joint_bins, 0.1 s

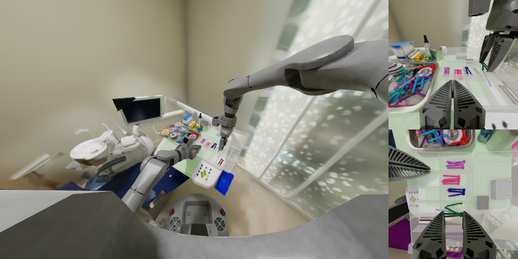R joints 19 -19 -130 -69 84 -59 29, 315 -167 51, -1 0 -100, 82 -57 0, 56. L joints 92 14 17 -116 -3 41 -18, 323 -8 34, 72 -52 -47, -58 -81 1, 2. Base. Camera -222 25 586, 81 1 -59, 1 -100 0

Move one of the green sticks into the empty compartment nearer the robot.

128 128 128 128 128 128 128 108 128 128 128 128 128 128 128 1 128 128 128
